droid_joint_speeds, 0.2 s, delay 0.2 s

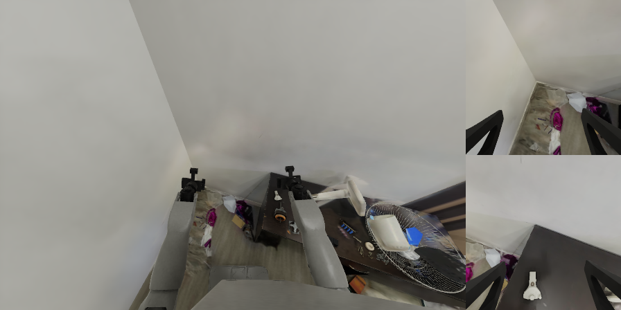R joints 5 -8 0 97 1 -40 0, 601 -280 235, 79 -8 -61, 2 -99 15, 89. L joints -6 8 1 -97 -1 39 0, 591 300 219, 78 10 -62, 0 -99 -16, 89. Torso joints -30. Base. Camera 158 59 958, 66 0 -75, 1 -100 0

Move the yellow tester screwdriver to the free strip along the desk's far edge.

[0.00, 0.00, 0.00, 0.00, 0.00, 0.00, 0.00, 0.01, 0.00, 0.00, 0.00, 0.00, 0.00, 0.00, 0.00, 0.01, 0.000, 0.013, 0.012, 0.00]
